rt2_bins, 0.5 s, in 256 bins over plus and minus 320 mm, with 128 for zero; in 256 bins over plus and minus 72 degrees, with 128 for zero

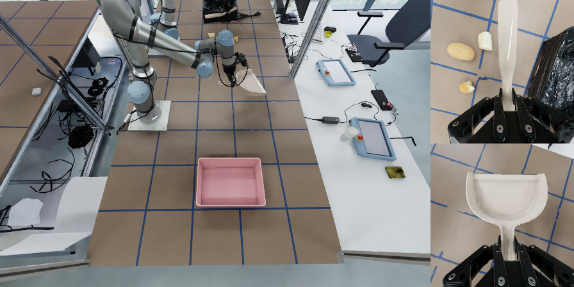R 539 -245 161, 18 4 -98, 32 -95 2, 30. L 531 605 145, -1 0 -100, -28 96 0, 25. Camera 439 -1131 998, -1 48 -88, 100 0 -1

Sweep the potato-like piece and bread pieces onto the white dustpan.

0 133 184 124 127 130 188 255 128 128 128 128 128 128 255
